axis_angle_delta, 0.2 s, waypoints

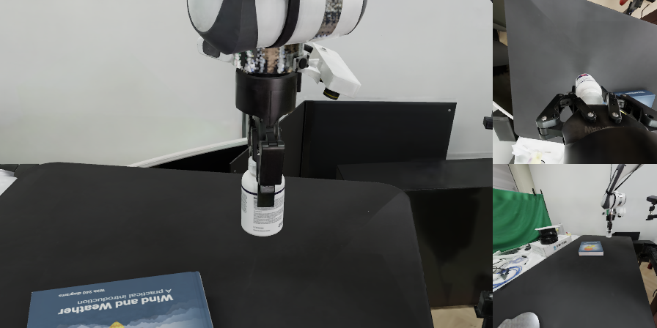R 455 -376 132, 2 2 -100, -27 96 1, 56. Camera 366 338 535, 14 -88 -45, -99 -15 0

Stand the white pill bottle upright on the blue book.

position: 1.0 3.5 1.5; rotation: -0.65 0.42 -0.64 1.6; gripper: 1.6
